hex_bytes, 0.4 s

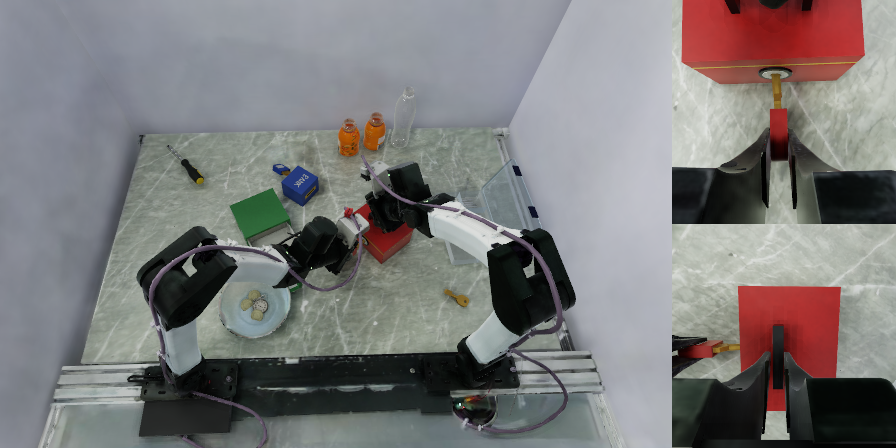R 110 854 534, -41 75 52, 77 -2 64, 10. L 33 909 468, 63 57 53, 64 1 -77, 14. Camera 952, 0 85 52, 100 0 0

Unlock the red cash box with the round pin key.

800800800800800800FFF7FB80980C800800800FFF
